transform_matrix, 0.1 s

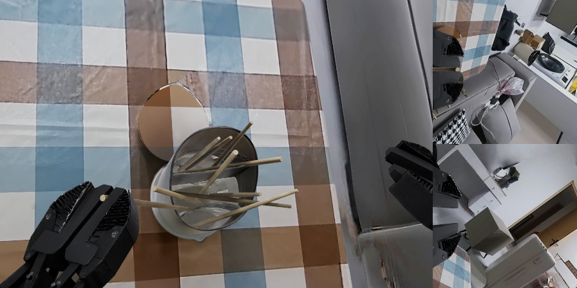R 379 -99 334, 56 83 -1, 67 -46 -59, 22. L 369 163 254, 80 -54 -27, -31 -75 59, 5. Camera 297 206 709, 25 -31 -92, -8 -95 30
right matrix: 0.492 0.666 0.561 0.379 -0.326 -0.457 0.828 -0.099 0.807 -0.590 -0.008 0.334; gripper: 0.022
left matrix: 0.515 -0.310 0.799 0.369 0.385 -0.750 -0.539 0.163 0.766 0.585 -0.267 0.254; gripper: 0.005

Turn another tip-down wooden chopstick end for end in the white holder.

right matrix: 0.511 0.619 0.596 0.380 -0.385 -0.455 0.803 -0.097 0.768 -0.640 0.006 0.336
left matrix: 0.517 -0.310 0.798 0.370 0.396 -0.740 -0.544 0.174 0.759 0.597 -0.260 0.275; gripper: 0.000
